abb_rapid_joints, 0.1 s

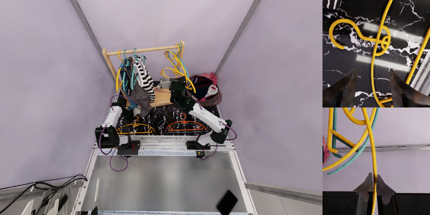R joints 54 84 92 -11 63 -86, 336 -126 479, 99 -15 -1, 0 -6 100, 5. L joints 3 73 53 -67 24 78, 205 288 101, 8 -40 -91, -96 -27 3, 43. Camera -180 12 952, 52 1 -86, 1 -100 -1
T_ROB_R: MoveAbsJ [53.8,83.6,92.1,-10.9,62.9,-85.6], vmax, fine, tool0;
T_ROB_R: g_MoveTo 4.8;
T_ROB_L: MoveAbsJ [3.5,73.3,53.3,-67.3,23.6,77.7], vmax, fine, tool0;
T_ROB_L: g_MoveTo 43.2;

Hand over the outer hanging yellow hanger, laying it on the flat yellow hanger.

T_ROB_R: MoveAbsJ [55.7,76.2,85.0,-25.2,60.1,-75.2], vmax, fine, tool0;
T_ROB_R: g_MoveTo 0.0;
T_ROB_L: MoveAbsJ [-5.0,72.3,57.5,-64.8,20.2,65.4], vmax, fine, tool0;
T_ROB_L: g_MoveTo 44.0;
